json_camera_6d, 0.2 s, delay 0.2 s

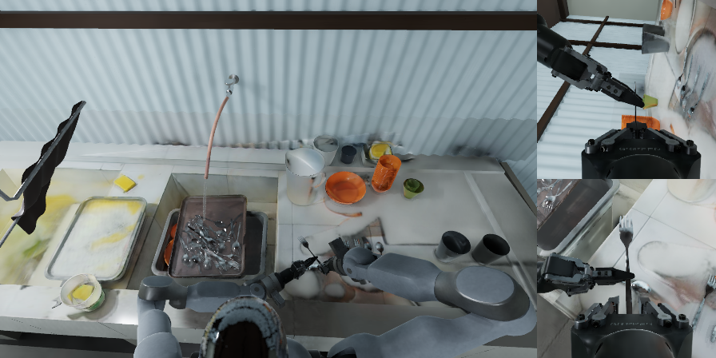R 213 347 1140, -22 30 93, 86 -39 32, 28. L 196 326 1162, 86 -39 33, 5 70 71, 1. Camera 1296, -2 -65 -76
{"right": {"position": [0.213, 0.347, 1.140], "rotation": [-0.455, -0.874, 0.171, 0.863, -0.386, 0.325], "gripper": 0.028}, "left": {"position": [0.196, 0.326, 1.162], "rotation": [0.510, 0.593, -0.623, 0.052, 0.702, 0.711], "gripper": 0.001}}

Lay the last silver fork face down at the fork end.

{"right": {"position": [0.212, 0.345, 1.141], "rotation": [-0.461, -0.872, 0.163, 0.860, -0.394, 0.324], "gripper": 0.028}, "left": {"position": [0.196, 0.326, 1.162], "rotation": [0.510, 0.593, -0.624, 0.052, 0.702, 0.710], "gripper": 0.000}}
